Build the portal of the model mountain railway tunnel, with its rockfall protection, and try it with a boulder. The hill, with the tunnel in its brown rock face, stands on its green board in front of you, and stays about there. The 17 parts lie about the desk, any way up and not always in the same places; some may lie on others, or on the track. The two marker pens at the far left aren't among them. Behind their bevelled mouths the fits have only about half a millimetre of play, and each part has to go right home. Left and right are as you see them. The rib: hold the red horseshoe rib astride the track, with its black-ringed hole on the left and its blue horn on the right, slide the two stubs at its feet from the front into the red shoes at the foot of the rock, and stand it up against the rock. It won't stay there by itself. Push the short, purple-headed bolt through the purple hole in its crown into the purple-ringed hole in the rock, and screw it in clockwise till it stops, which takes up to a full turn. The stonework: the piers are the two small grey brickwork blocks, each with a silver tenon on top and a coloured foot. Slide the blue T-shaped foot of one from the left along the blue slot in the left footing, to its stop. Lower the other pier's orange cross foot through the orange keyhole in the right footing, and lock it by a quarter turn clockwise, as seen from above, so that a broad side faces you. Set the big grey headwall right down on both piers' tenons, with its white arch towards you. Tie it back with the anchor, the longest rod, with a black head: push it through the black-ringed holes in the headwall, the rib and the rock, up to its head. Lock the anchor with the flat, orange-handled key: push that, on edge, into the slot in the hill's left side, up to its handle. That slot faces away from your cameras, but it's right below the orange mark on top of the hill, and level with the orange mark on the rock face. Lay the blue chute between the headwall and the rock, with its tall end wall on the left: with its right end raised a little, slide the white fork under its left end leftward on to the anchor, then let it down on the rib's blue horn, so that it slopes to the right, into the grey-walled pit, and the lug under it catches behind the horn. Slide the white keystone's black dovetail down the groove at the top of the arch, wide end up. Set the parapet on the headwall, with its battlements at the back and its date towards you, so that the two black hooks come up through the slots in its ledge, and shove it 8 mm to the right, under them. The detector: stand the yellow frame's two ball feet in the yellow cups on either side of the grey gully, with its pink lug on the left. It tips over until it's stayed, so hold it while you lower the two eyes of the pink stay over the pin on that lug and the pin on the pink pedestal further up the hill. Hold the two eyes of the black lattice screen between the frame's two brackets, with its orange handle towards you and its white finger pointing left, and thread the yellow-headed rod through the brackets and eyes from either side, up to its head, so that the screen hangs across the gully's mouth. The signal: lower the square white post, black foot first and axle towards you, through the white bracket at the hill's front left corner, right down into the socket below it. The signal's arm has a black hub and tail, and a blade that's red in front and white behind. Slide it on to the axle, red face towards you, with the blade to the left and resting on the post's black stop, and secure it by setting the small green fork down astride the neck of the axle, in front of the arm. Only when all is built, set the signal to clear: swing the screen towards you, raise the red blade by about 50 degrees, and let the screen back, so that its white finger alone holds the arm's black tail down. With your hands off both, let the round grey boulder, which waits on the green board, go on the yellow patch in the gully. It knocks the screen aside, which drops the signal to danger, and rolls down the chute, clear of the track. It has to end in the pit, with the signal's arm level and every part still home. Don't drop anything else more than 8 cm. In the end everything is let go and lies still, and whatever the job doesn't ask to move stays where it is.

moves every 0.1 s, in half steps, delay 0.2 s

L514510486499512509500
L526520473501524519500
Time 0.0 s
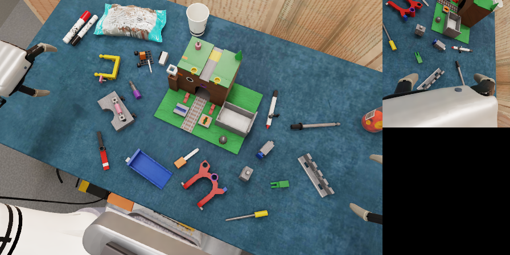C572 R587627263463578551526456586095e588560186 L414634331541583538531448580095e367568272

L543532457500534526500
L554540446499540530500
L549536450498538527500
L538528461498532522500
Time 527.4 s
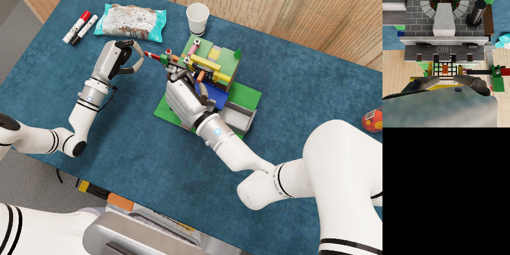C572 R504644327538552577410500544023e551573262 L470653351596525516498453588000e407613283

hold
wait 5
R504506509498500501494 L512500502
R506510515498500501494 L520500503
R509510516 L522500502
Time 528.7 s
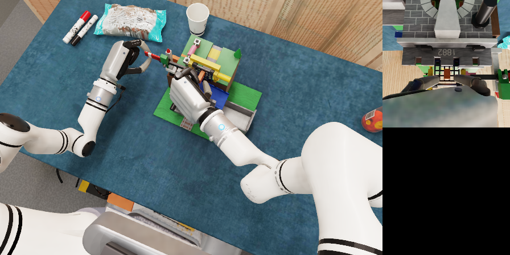C572 R505646330537552577410500543023e551574262 L473653352596525516497453588000e411614283

R504508509 L513500501
R506508509 L513500501
R503504507 L509500501
L504500500
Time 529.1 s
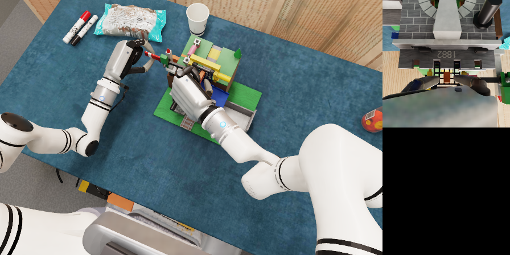C572 R506648332537552577410500544023e551575262 L476653352596525516497453588000e412615283

hold
hold
hold
R499500498500500500479
R500500500500500500479
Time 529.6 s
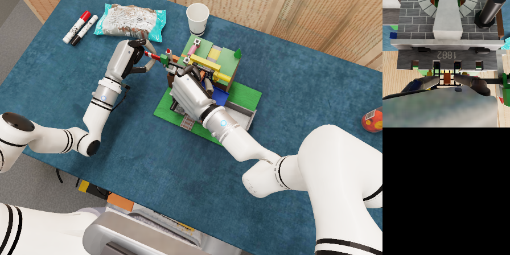C572 R506648333537552577410501544023e551576262 L476653352596525516497453588000e413615283

R500502500500500500495
R500500500500500500495
R500500500500500500495
hold
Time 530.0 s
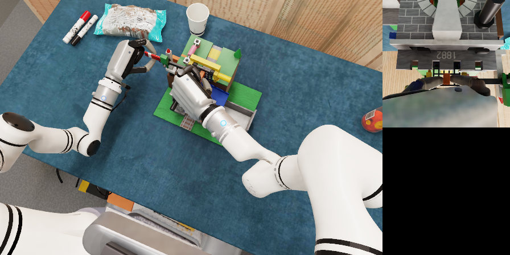C572 R506648333537552577410501543010e551575262 L476653352596525516497453588000e413615283

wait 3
R499498498487500505495
R499494496477500512495
R498494494471500514495
R498494494468500513495
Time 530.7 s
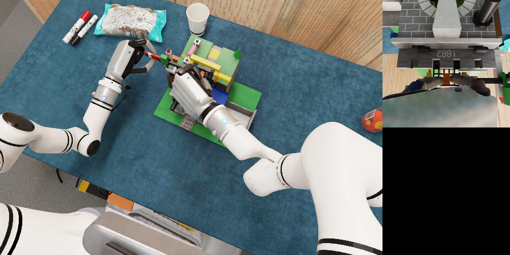C572 R506647332535560572410500544010e551572263 L476653352596525516497453588000e413615283

R499494496470498512495
R499494496470498512495
R499494498470498512495
R499494498472498511495
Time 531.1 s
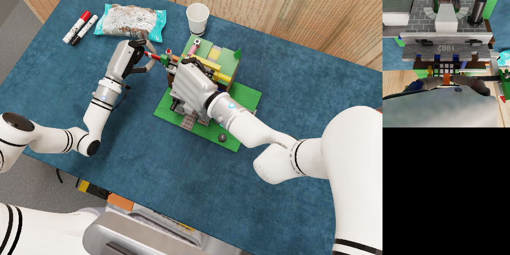C572 R506646331526579556410499544010e552562263 L476653352596525516497453588000e413615283

R501496497486498503495
hold
hold
hold
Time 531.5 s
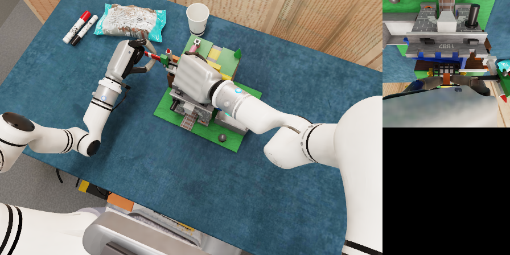C572 R506645331522586546410500543010e552557263 L476653352596525516497453588000e413614283

hold
L496494501508500514500
L494490502513500527500
L490482506516500530500
L491482506516500530500
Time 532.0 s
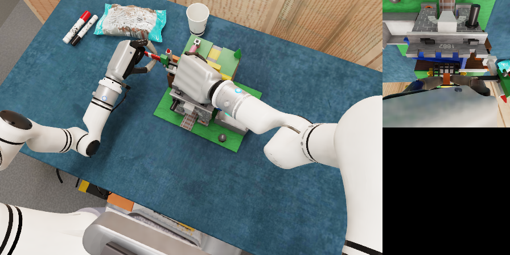C572 R506645331522586546410500543010e552557263 L476652352592534518502449586000e410612285

L494480502517502532500
L494480502515502533500
L494480502514500531500
L495482504514500531500
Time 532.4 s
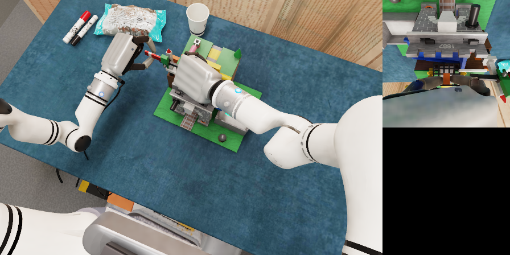C572 R506645331522586546410500543009e552557263 L475649352582553523516441579000e405605291

L497482503516500530500
L496482501516500530500
L500482500514500531500
L501482502515500533500
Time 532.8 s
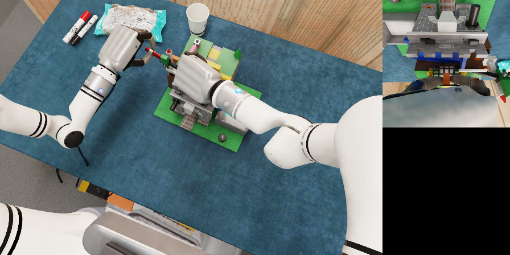C572 R506645331522586546410500543009e552557263 L475646353568567530530438573000e401597296

L502484499515502533500
L502484499514500531500
L502484499514500531500e494472511
L504486499514500531500e496474510
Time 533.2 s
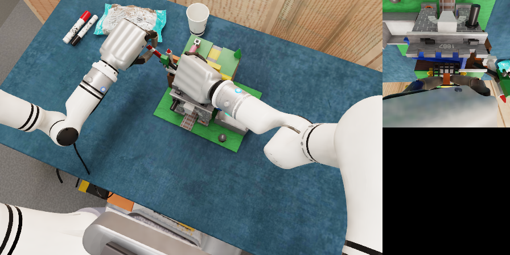C572 R506645331522586546410500543009e552557263 L476643352550578538545439565000e400591299

L503490501507500517500
L501496502
L497500503
hold
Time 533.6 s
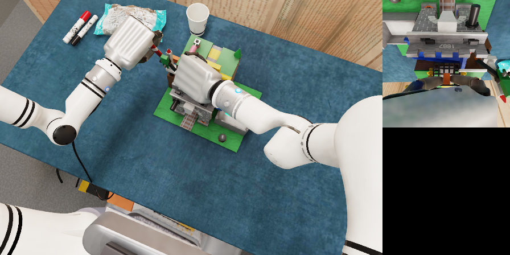C572 R506645331522586546410500543009e552557263 L477641352539581543553442562000e400587301

hold
R501504502511500496495
R501506502523500488495
R501508502528502489495
R501510502528502489495
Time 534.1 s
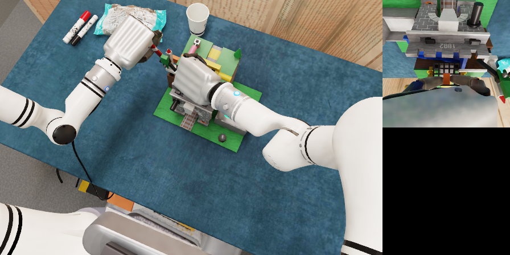C572 R506645331527580554409502542009e552560263 L477641352539581543553442562000e400587301

R501510502528502489495
R501508504528502489495
R501508504528502489495
R502508506528502489495
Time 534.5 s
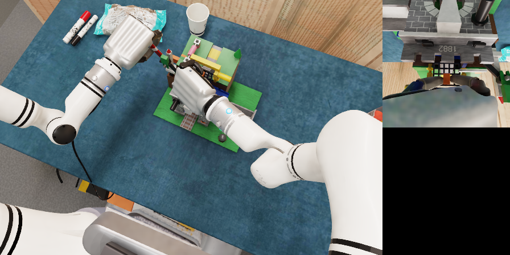C572 R506647332534563570409502542009e552569263 L477641352539581543553442562000e400587301

R501506504516502496495
hold
hold
hold
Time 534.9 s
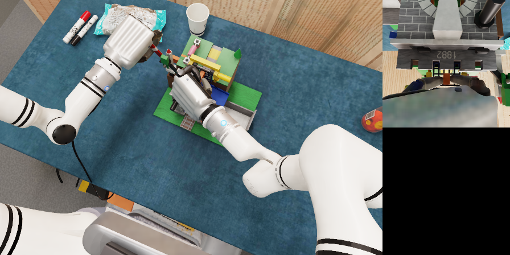C572 R506648333537552577410501543009e551576262 L477641352539581543553442562000e400587301

hold
R503500501500500500519
R502500499500500500519
R502500499500500500510
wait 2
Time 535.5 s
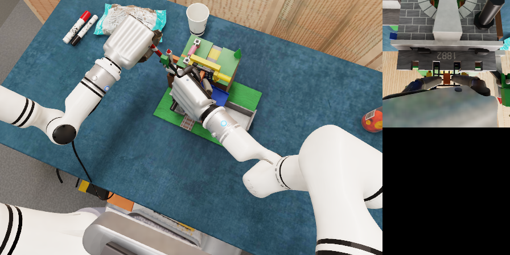C572 R506648332537552577410501543016e551575262 L477641352539581543553442562000e400588301

hold
R492488486 L496504501495500487500
R485476467 L494510502489500472500
R504472462497508508500 L494516500486500469500
R531472464494514513500 L497516497485500467500
R569464464489522522500 L495514498486500469500
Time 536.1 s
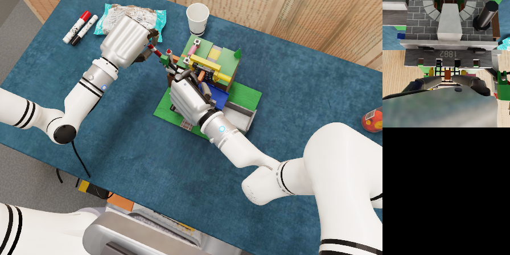C572 R505645327537553576410500544016e554572261 L476643353552577537543439566000e399591299

R592454461487526527500 L494514496486500469500
R602446459488528529500 L473492487493502483500
R597448452488526530500 L453476474502504499500
R595448447489526532500 L465472449511518517500
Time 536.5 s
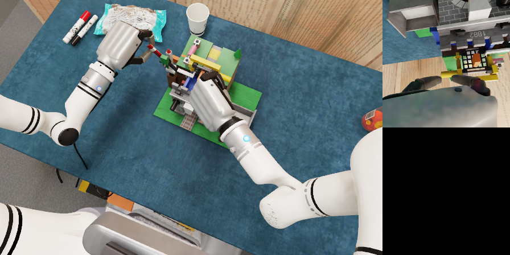C572 R522637318539567564420489560016e565565255 L473645352567569529532438572000e397593296

R595452442489526532500 L488482427518532529500
R592456433490524534500 L525498417520540533500
R590462428490524534500 L549512418520538535500
R584472419490526534500 L571524413520540535500
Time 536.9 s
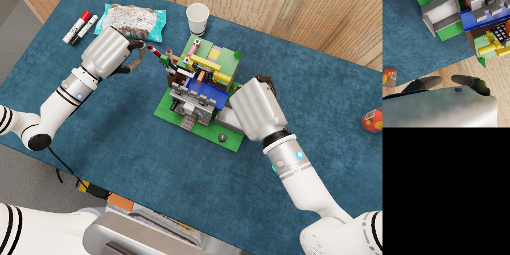C572 R542627306530581551437477574016e577556243 L470641339559576526554439557000e393586298

R582480413493526535500 L578530415518542534500
R575496408495524536500e538494412 L586536418518540534500e540490525
R574504404494524535500 L589540421520540533500e546494525
R565522403496522534500 L594546422516540530500
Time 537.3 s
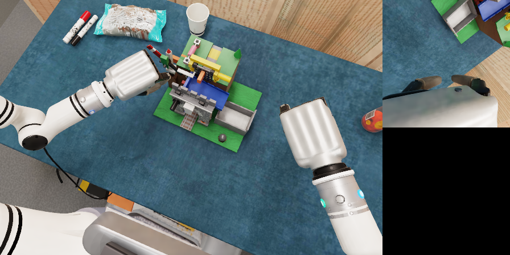C572 R558623288515590541460467586016e586552227 L485647323544586524582450529000e400582303

R560534403497522531500 L594550424515538533500
R548560414498518527500 L592554429515536533500
R541572430500514522500 L590556434514536531500
R525576460500506511500 L574554449512530525500
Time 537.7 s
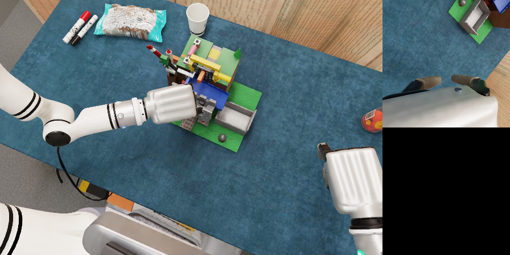C572 R571631269499593537483463591016e590559213 L504657309529592526595470499000e413581307

R516570485 L561548458511526522500
R504538500 L532528477507514512500
R503510501 L513506488
R501496504
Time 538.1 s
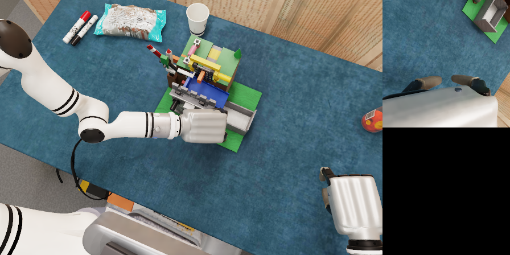C572 R574644263495593537487463592016e590570208 L516666301520593530597485481000e427581309

L500500496
L500500496
L500500496
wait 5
L517518493502508506537
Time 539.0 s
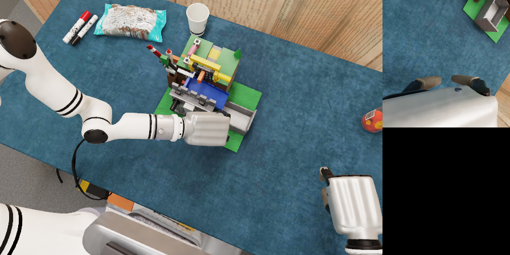C572 R574644263495593537487462592016e590571207 L516666301520593529597485481000e430581309

L533536487507514512537
L536550488510518515521
L530550494508516514505
L519536499506512510500
L512528502504508505500
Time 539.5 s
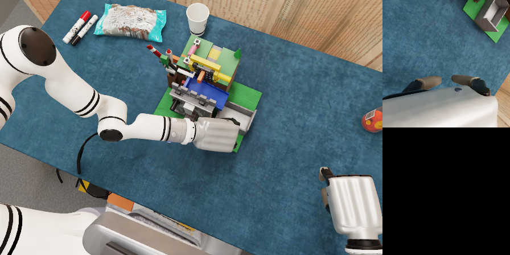C572 R574644263495593537487462592016e590571207 L522675300515593532595495471029e437583307

L506528509
L502520506
L503516503
L502516506
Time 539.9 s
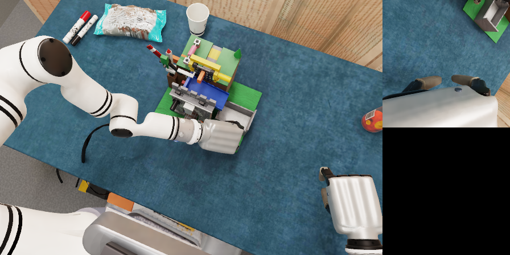C572 R574644263495593537487462592016e590571207 L524680300514593534594498467029e441586306

L500516506
L501510504
L501510504
L502510506
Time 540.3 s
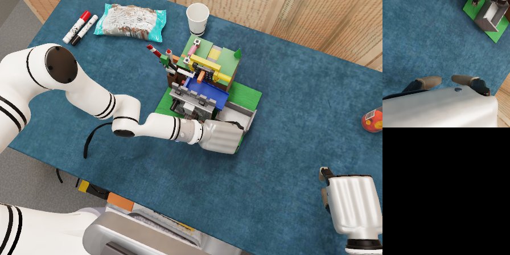C572 R574644263495593537487462592016e590571207 L524683301514593534594498467029e442588304

L501512504
L501514504
L500510504
L499504503
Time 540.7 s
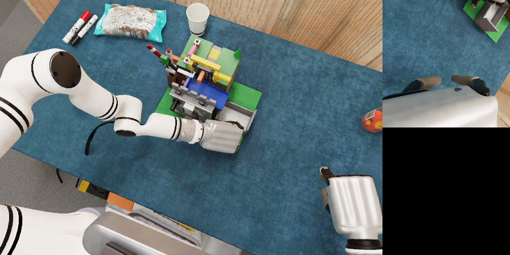C572 R574644263495593537487462592016e590571207 L525685302514593534594498467029e443589303

hold
hold
hold
L501500502501500502467
L501500502501500502467
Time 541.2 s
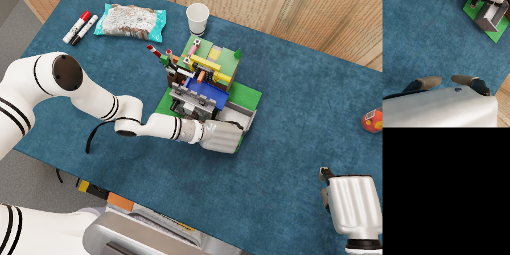C572 R574644263495593537487462592016e590571207 L524686302514593534594498467029e443590303

L500498500500500500483
L500498500500500500483
L501500502500500500483
hold
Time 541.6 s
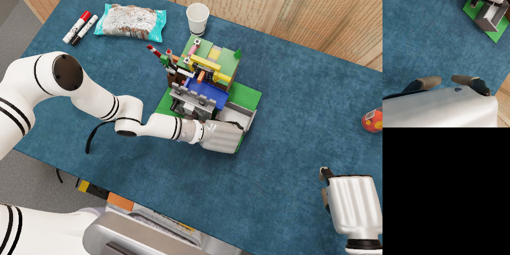C572 R574644263495593537487462592016e590571207 L524686302514593534594498467022e443590303

hold
hold
hold
L500476500
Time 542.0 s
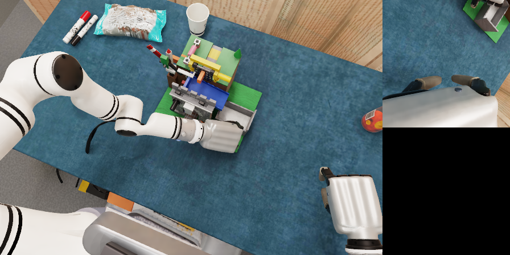C572 R574644263495593537487462592016e590571207 L525686303514593534594498467022e443588304

L500452500
L509422516494490496490
L516408528490482491490
L522392543485476484490
L520384550483472483490
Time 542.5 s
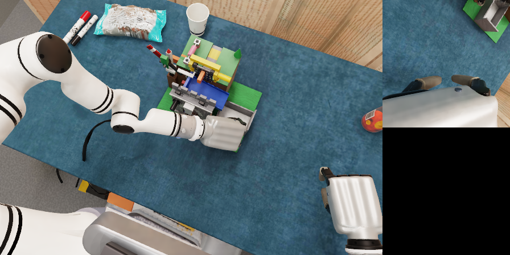C572 R574644263495593537487462592016e590571207 L526672303515594530596494472022e440580307

L517380560480466482490
L515382565477462481490
L507388577477458479490e456458509
L502394585476456477490e457464504
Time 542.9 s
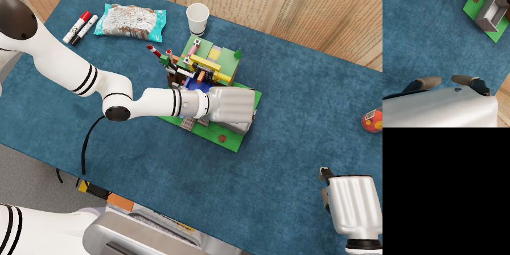C572 R574644263495593537487462592016e590571207 L530649313521596520598480496022e433569311

L491412592474454478490
L485424592472452479490
L472448593471450481490
L467464591471448481490
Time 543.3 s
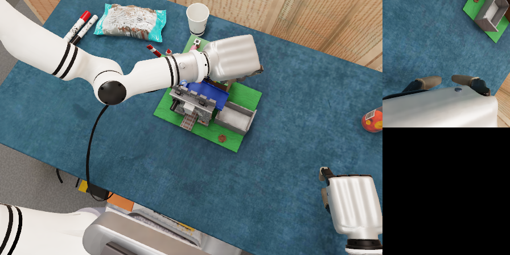C572 R574644263495593537487462592016e590571207 L529630330530595510589468531022e427562312

L459496585471448486490
L454514579469450487490
L451548567468450489490
L452572558468450491490
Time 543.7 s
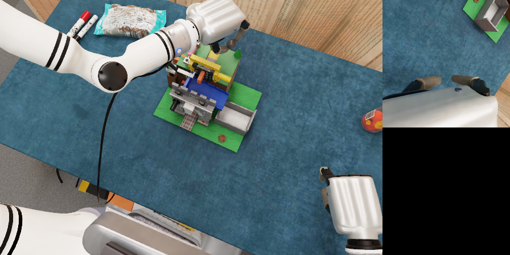C572 R574644263495593537487462592016e590571207 L522627348539592503568469567022e426562312

L468584534473462496490
L484580519480472497490
L495548504488486498490
L499516498
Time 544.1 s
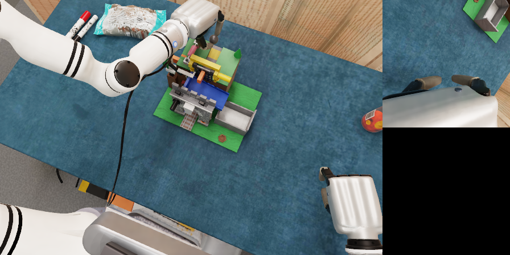C572 R574644264495593537487462592016e590571207 L515642357542591498545481587022e428569311

hold
hold
L503508503
L507516501
L509518496
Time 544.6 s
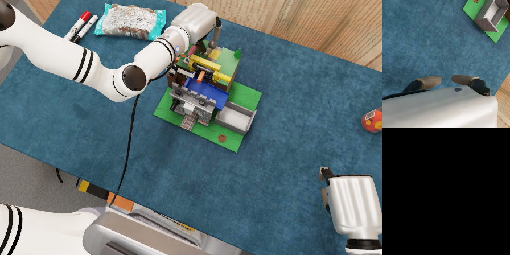C572 R574644264495593537487462592016e590571207 L515645357542591497543483588022e430572311

L507512495
L506510498
L506512498
L507514497
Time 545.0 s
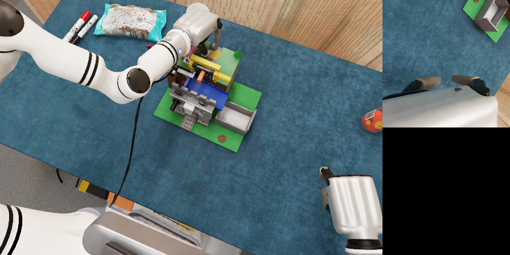C572 R574644264495593537487462592016e590571207 L516647357542590497543483589022e431574310

L507514497
L506510498
L503506497
hold
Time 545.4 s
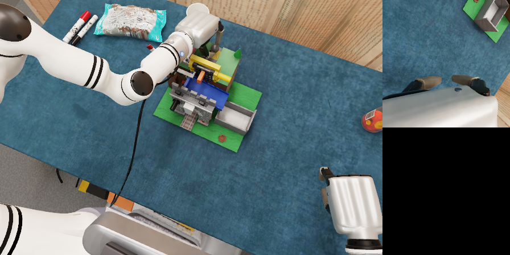C572 R574644264495593537487462592016e590571207 L517650356542590497543483589022e432576310

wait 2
L502502499500500500519
L502500499500500500519
L500500500500500500514
L500500500500500500505
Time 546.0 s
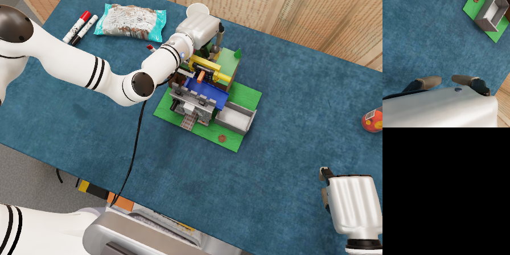C572 R574644264495593537487462592016e590571207 L517650356542590497543483588027e433577310

hold
hold
hold
L490480502
L479458502
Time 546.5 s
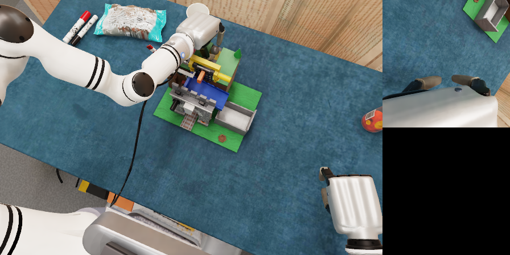C572 R574644264495593537487462592016e590571207 L517650356542590497543483588029e432575310

L471444509
L470442510503498501500
L443444497508502503500
L416446484510506504500
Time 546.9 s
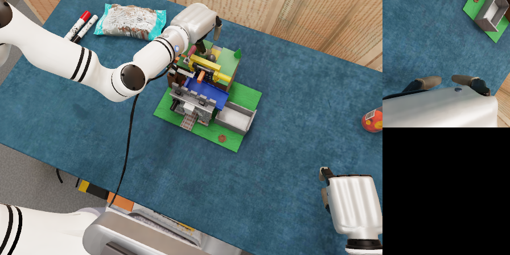C572 R574644264495593537487462592016e590571207 L513641355542591496544483588029e426568311

L391464475513506506500
L382476468516506507500
L378494458516508507500
L380500458516508507500
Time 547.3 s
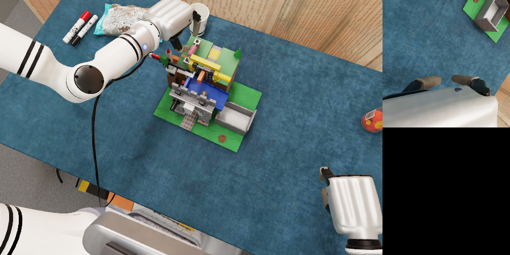C572 R574644264495593537487462592016e590571207 L494633349539592501550478584029e410561309

L380508453514508507500
L381510451516508507500
L383516450516508507500e408506436
L386518446514508507500
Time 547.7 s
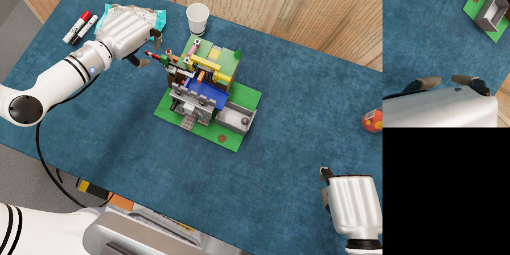C572 R574644264495593537487462592016e590571207 L470634339535593509556471578029e391560301

L384522447514508507500
L384524447516508509500
L388526446516510509500
L392524444516510507500
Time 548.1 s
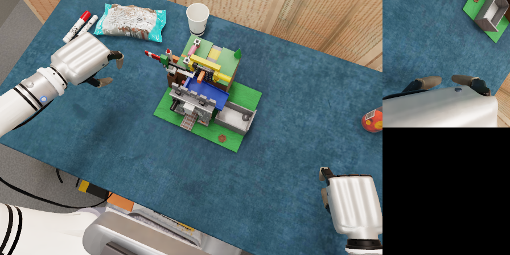C572 R574644264495593537487462592016e590571207 L447639328532593516562467571029e376561288

L409522455516510509500
L431520461514510507500
L468508478508506503500
L491502493
